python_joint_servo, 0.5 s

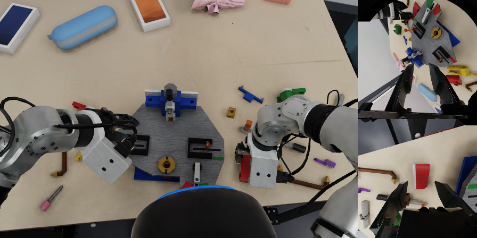R joints -108 -63 127 5 -2 -42 45, 243 -170 50, -10 3 -99, 25 97 1, 58. L joints -77 83 -51 -14 -13 -25 -61, 276 85 213, 31 -57 -76, -32 69 -65, 32. Camera 37 23 696, 46 -5 -89, -11 -99 0
right.servo_j([-1.889, -1.095, 2.224, 0.087, -0.034, -0.736, 0.787])
right.gripper.move(0.058)
left.servo_j([-1.350, 1.445, -0.889, -0.250, -0.220, -0.431, -1.058])
left.gripper.move(0.032)

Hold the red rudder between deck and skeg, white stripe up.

right.servo_j([-1.889, -1.098, 2.217, 0.087, -0.036, -0.736, 0.794])
right.gripper.move(0.059)
left.servo_j([-1.334, 1.405, -0.828, -0.260, 0.144, -0.666, -0.855])
